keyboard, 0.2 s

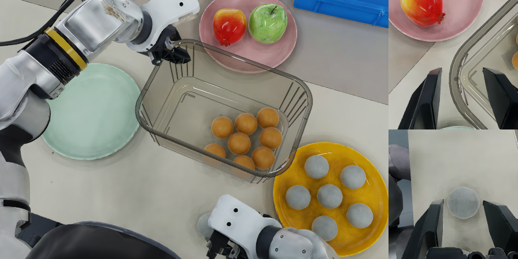R 35 636 87, -61 73 31, 47 3 88, 38. L -18 574 373, 55 81 22, 38 -1 -93, 38. Camera 695, 0 93 37, 100 0 0

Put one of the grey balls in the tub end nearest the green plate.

R> a2 f7 w1 z11 L> x38
